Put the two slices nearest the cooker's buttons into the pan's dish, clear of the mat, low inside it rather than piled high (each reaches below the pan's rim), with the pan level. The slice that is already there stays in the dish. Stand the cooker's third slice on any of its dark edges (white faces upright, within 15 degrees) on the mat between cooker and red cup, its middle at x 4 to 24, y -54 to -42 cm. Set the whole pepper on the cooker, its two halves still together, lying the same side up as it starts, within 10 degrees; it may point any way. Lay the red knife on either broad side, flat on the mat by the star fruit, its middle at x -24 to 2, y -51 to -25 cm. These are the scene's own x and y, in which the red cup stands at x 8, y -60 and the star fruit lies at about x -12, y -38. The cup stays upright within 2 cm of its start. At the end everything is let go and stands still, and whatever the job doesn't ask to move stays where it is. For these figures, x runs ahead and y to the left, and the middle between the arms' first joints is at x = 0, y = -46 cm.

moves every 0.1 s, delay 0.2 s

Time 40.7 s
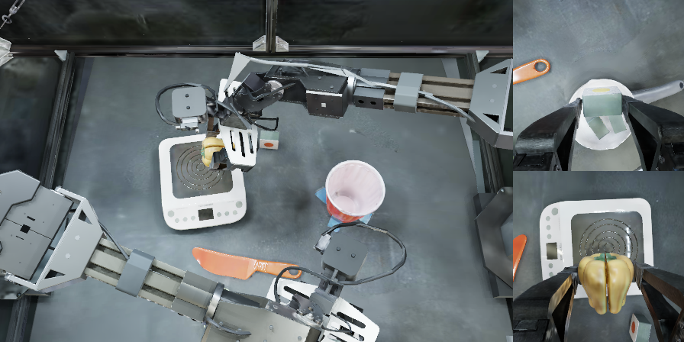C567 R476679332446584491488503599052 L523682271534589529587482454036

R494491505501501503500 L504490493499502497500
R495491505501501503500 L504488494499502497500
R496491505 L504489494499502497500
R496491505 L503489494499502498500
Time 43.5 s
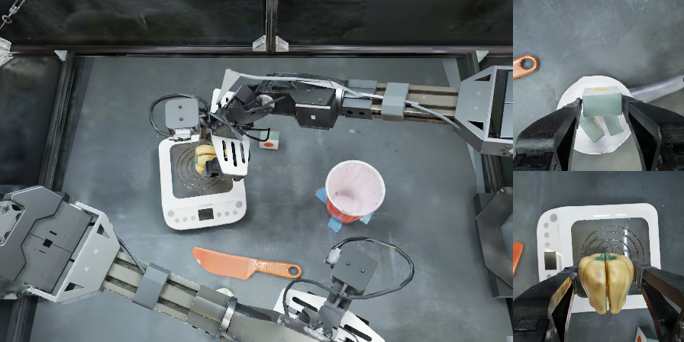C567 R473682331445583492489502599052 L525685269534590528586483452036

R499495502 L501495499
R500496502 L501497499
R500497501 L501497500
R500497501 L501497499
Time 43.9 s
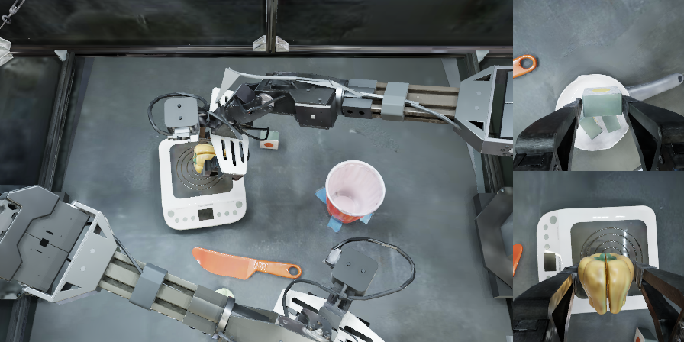C567 R473681331444583492489502599052 L525683268535589528585482451036

R500497501 L501497499
R500497501 L501497499
R500497501 L501497500
R500498501 L501497500
R500497501 L501497500
R500498501 L501497499
R500511501 L501510500501500505500
R500525500 L501524500502500510500
R502532499 L500539501502499509500
R504536499499500497500 L499546501501499506500
R505528498499500496500 L501539502
R505521498499500497500 L499536503
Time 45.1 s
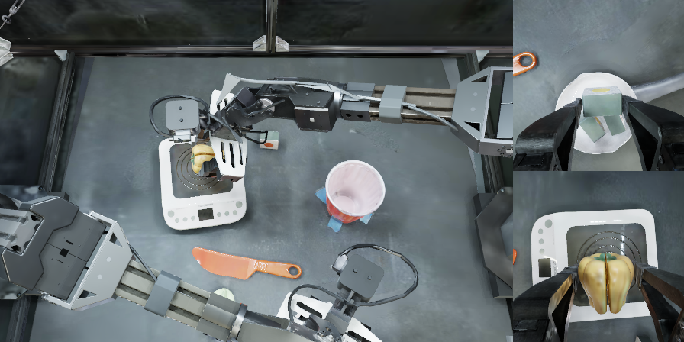C567 R471684332441581493489500599052 L525688268529591529586488450036

R505516498499500497500 L497528503
R505515497499500497500 L496521504
R506515497499499497500 L496517505501498502500
R506515497499499497500 L497514504
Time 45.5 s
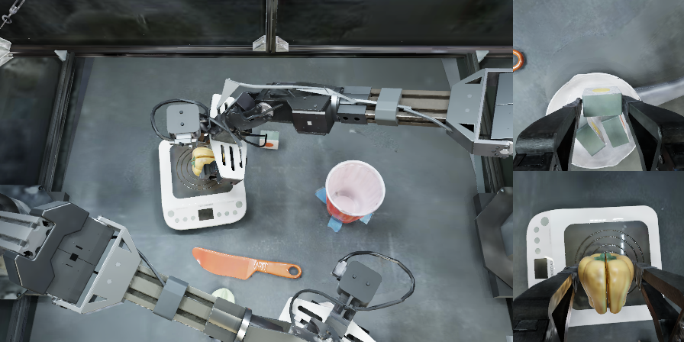C567 R471687332442581494489500599052 L526695267530591528585488449036

R506515497499500497500 L497513505
R505515498499500497500 L497512504
R505514498499500497500 L497513504
R505513498499500497500 L497512504
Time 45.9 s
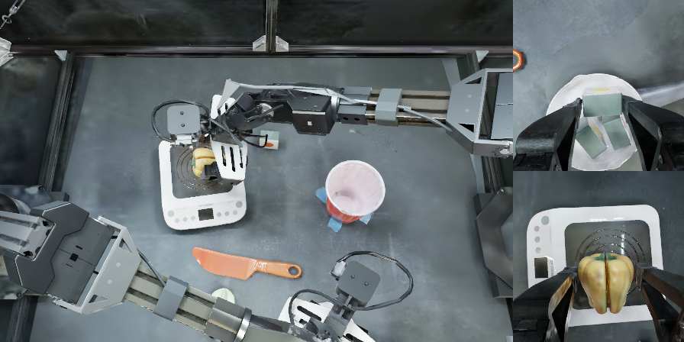C567 R472687332442581493489500599052 L526695267530591529586488450036

R505514498499500497500 L497512504
R505513498499500497500 L497512504
R505514498499500497500 L497512504
R505514498499500497500 L497512503
R505514498499500497500 L497511503
R505513498499500497500 L498506503
R505514498499500497500 L499505502
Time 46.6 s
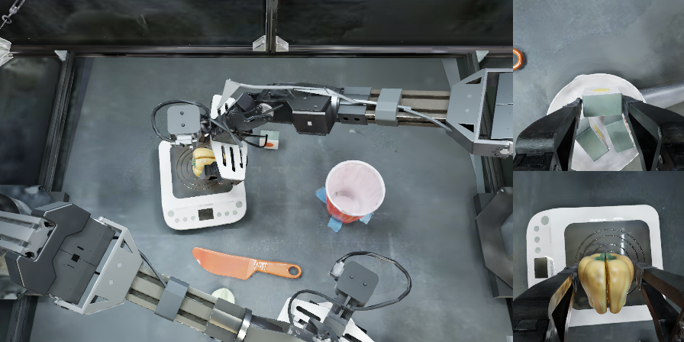C567 R472687332442581493489500599052 L525697267529591529586489450036

R504512498499500497500 L499505502
R504510498 L499505502
R504510498 L499505502
R503509498 L499505503
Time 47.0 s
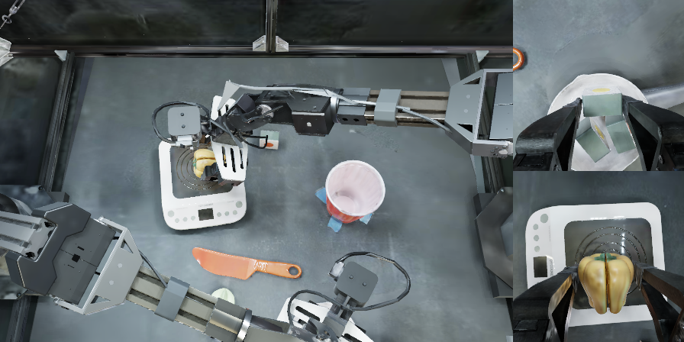C567 R472688332442581493489500599052 L525697267529591529586489450036

R503510498 L499505502
R503509498 L500504502
R503510498 L500503502
R503509498 L500503502
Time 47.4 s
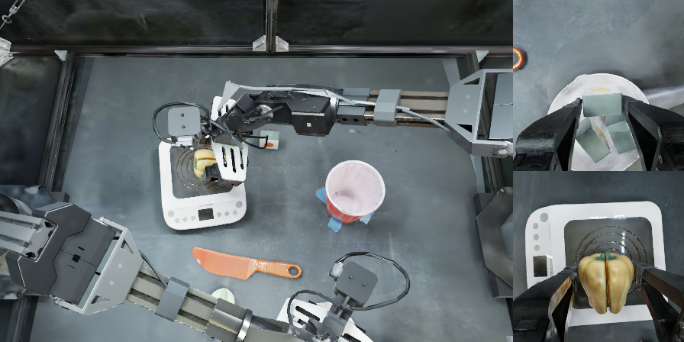C567 R472688332443582493489501599052 L525697267528591529586489450036

R503509498 L500502502
R503509498 L500502502
R503509498 L500502502
R502506498 L500502502
R502504498 L500502503
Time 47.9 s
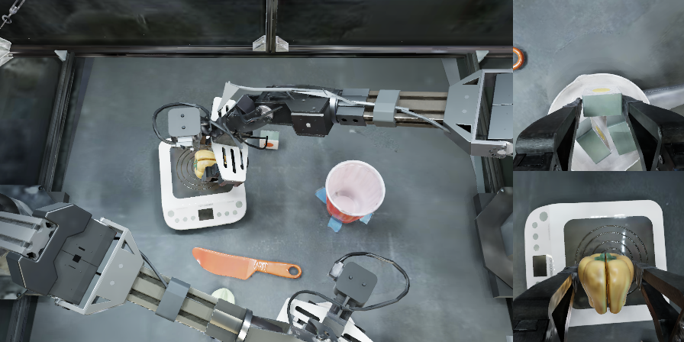C567 R472689332443582493489501599052 L525698267528591529586489450036

R502503498 L500502502
R502503500 L500502502
L500502502
L500502502
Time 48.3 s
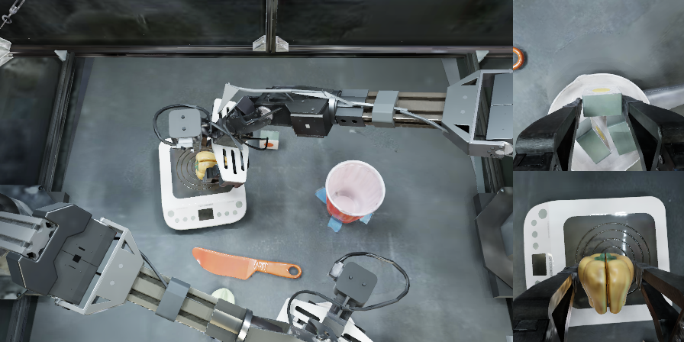C567 R473690332444582493489501599052 L525698267528591529586489450036

L500502503
R501502499 L500502502
L500502502
L500501502
L500501502
L500501502
R500500500500499500514 L500501502500500501514
R500500500500500500508 L500501502500500501511
R500500499500500500506 L501501502500500500507
L502500501
hold
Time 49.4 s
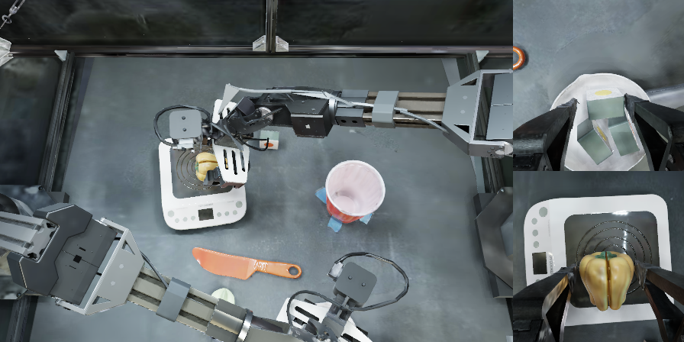C567 R473690332444583492489502599059 L525698268528591530586490451047

hold
R505490501 L500487502
R511482502 L500474502
R520465502 L498456502
R525452503 L498440501498500497500
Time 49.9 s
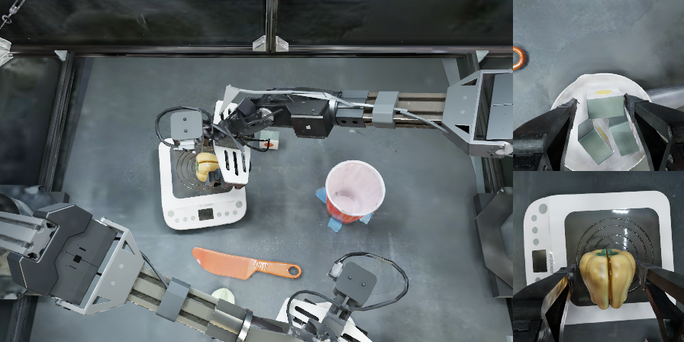C567 R474691331445583492489502599059 L524698268527592530586491450047

R533449497 L483440505497500493500
R539452490 L468449509497500491500
R536460487 L463462509497500491500
R532467487 L465472507498500493500
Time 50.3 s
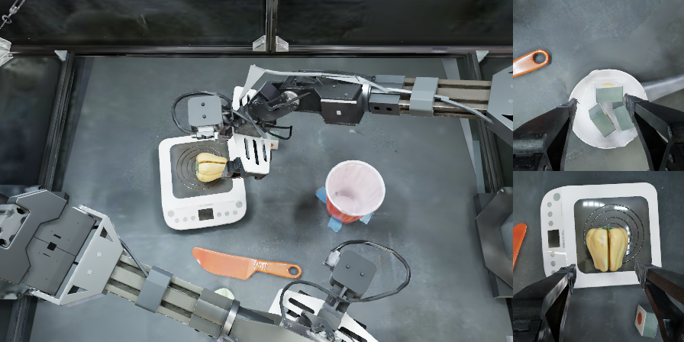C567 R484678330445583492489502599059 L520684270528591530586489451047

R520480492 L478484502499501496500
R509489496 L489491498
R503495499 L496495497
R501496499 L498495497
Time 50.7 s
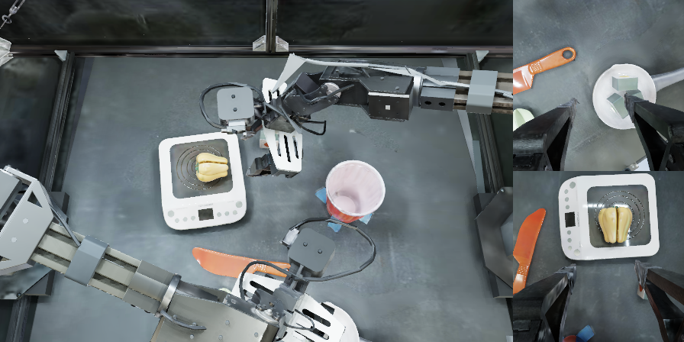C567 R493669327444583493489502599059 L510676273534590528586482452047

R500496499 L499495496
R500495500 L499495496
R500495499 L499495496
R500495500 L499495496
R500495500 L499495496
R500495500 L499496497
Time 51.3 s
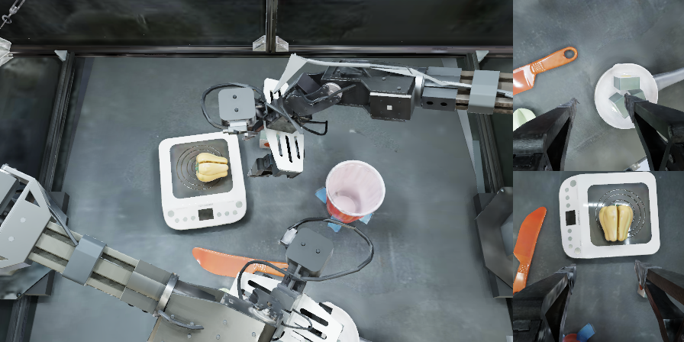C567 R493669327445583493489502599059 L510676273534590528586482452047

R500495500 L500497499
R500495500 L500499500
R500496500
R500497500
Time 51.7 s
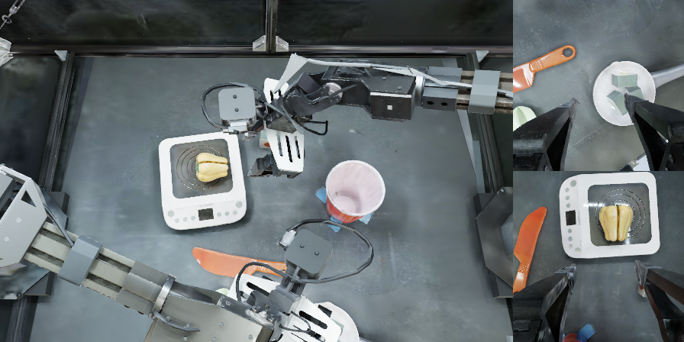C567 R493669327445583493489502599059 L510675272535589528585482451047

hold
hold
hold
hold
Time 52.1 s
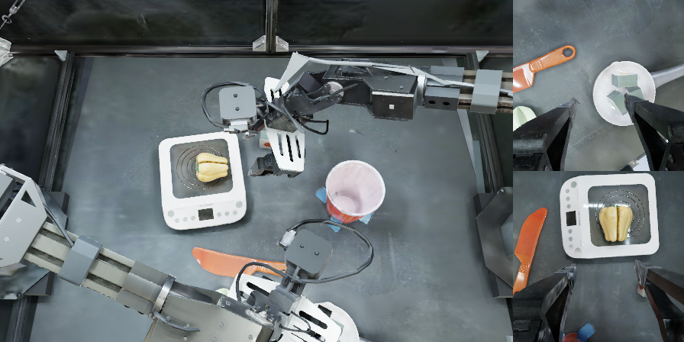C567 R493668327444583493489502599059 L510675272535589528585482451047

hold
hold
hold
hold
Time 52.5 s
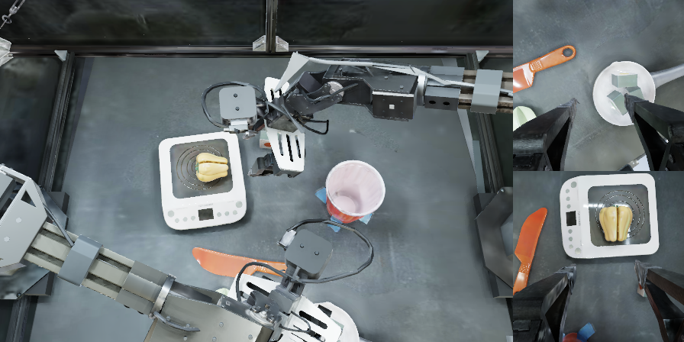C567 R494668327444583493489502599059 L510675272535589528585482451047

hold
hold
hold
hold
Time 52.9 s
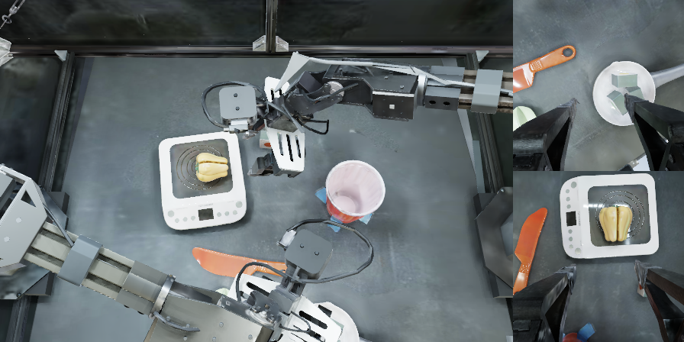C567 R493668327444583493489502599059 L510675272535589528585482451047

hold
hold
hold
hold
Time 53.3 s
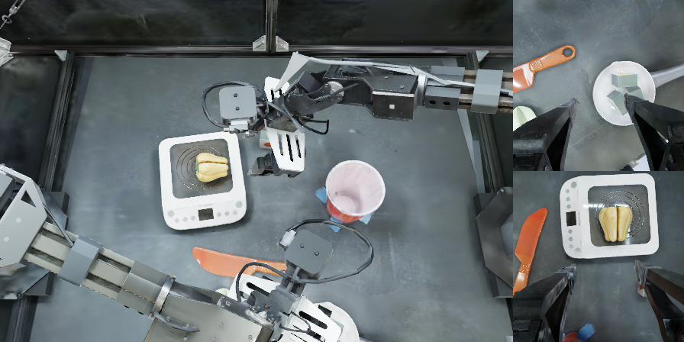C567 R493668327444583493489502599059 L510675272535589528585482451047

done
